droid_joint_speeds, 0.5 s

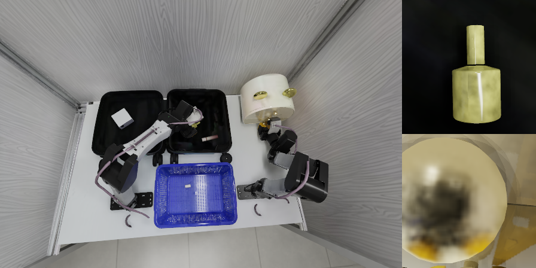R joints -28 92 17 46 -30 -16, 341 -392 49, 90 10 -42, 11 -99 -1, 21. L joints -38 114 83 -36 8 20, 350 11 61, 23 -34 -91, -86 -51 -3, 58. Camera 58 1 881, 29 -5 -96, -7 -100 4

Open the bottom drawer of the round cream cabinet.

[-0.35, -0.88, -0.21, -1.13, -0.21, -0.42, 0.81, 0.00, 0.00, 0.00, 0.00, 0.00, 0.00, 0.39]
